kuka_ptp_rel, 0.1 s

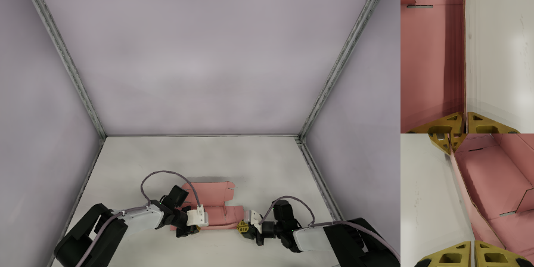R joints 12 87 14 24 -53 -43, 216 -121 40, 21 87 -45, 97 -24 0, 0. L joints -35 96 42 -11 31 47, 224 42 30, 0 -63 -77, -100 -1 1, 1. Camera -73 42 861, 70 -2 -71, -1 -100 1

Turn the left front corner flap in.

R: PTP_REL {A1 0.38, A2 1.44, A3 1.46, A4 0.43, A5 0.12, A6 0.40}
L: GRIP(0.0)
